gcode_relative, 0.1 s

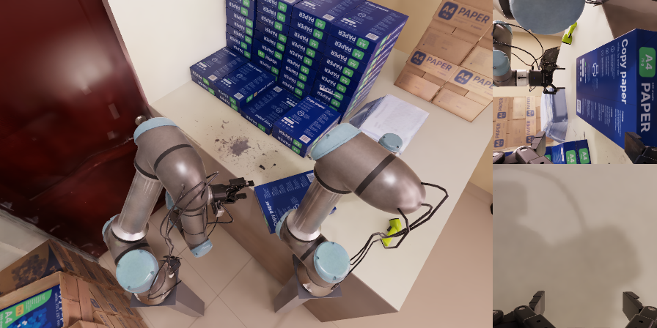R 368 -567 52, 0 0 -100, -96 -28 0, 88. L 306 -62 155, 25 -92 -31, -9 30 -95, 88. Camera -190 -11 1082, 56 -4 -83, -5 -100 1

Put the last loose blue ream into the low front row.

T2 G91 G1 X-1.5 Y-1.7 Z-5.5 A0.0 B0.0 C0.0 S87.2
